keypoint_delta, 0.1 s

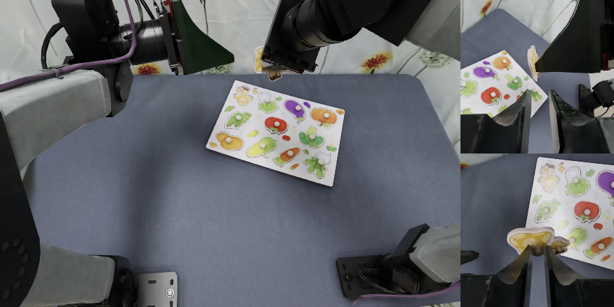R 80 329 360, -13 72 68, 95 29 -13, 13. L 1 313 356, 96 0 29, 25 -54 -80, 19. Camera 565, 3 88 48, 100 -4 0

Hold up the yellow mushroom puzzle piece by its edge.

R500482499514481518488479519 L518500502501498491500502499
